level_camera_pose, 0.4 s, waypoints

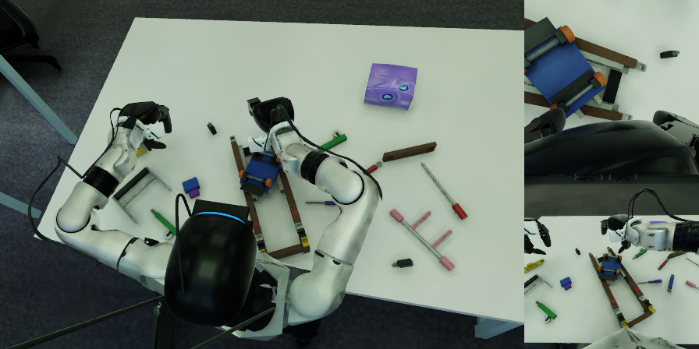R -104 769 507, -39 92 12, -49 -31 82, 88, tips -35 33 128, -37 134 123, -56 44 53. L -341 756 503, 29 96 -6, 24 -1 97, 31, tips 24 63 123, 29 105 124, 53 40 49. Camera 902, -12 88 45, 99 14 0
R474692377461592512451469582088t500500500i500500500m500500500 L415689376529596494524499597031t500500500i500500500m500500500

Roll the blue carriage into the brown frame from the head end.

R470699365491600502413491548095 L414690376528596493523500597036i500499500
